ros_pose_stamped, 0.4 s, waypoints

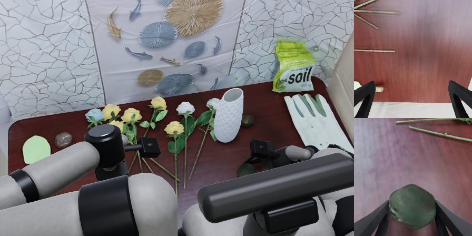R 306 -179 38, 20 72 -66, 96 -28 -1, 52. L 302 181 224, -1 1 -100, -100 2 1, 89. Camera -166 165 1138, 53 -15 -83, -28 -96 0
right_pose: {position: {x: 0.3059, y: -0.1786, z: 0.0377}, orientation: {x: -0.732, y: -0.545, z: -0.324, w: 0.250}}
right_gripper: {position: 0.0524}
left_pose: {position: {x: 0.3019, y: 0.1812, z: 0.2235}, orientation: {x: -0.701, y: 0.713, z: 0.008, w: 0.000}}
left_gripper: {position: 0.0893}

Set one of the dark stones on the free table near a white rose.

right_pose: {position: {x: 0.3082, y: -0.1812, z: 0.0157}, orientation: {x: -0.732, y: -0.548, z: -0.321, w: 0.246}}
right_gripper: {position: 0.0702}
left_pose: {position: {x: 0.3029, y: 0.1792, z: 0.2245}, orientation: {x: -0.701, y: 0.713, z: 0.008, w: 0.000}}
left_gripper: {position: 0.0890}
